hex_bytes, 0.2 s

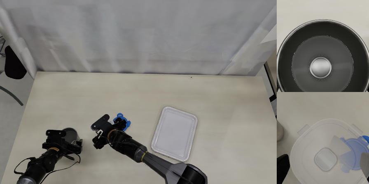R -140 854 260, -39 81 43, 74 -1 68, 99. L -309 877 218, 6 81 58, 99 0 -10, 99. Camera 992, 0 88 47, 100 -1 0

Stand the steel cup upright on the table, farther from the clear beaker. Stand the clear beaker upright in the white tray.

800800800800800800000800800800800800800000
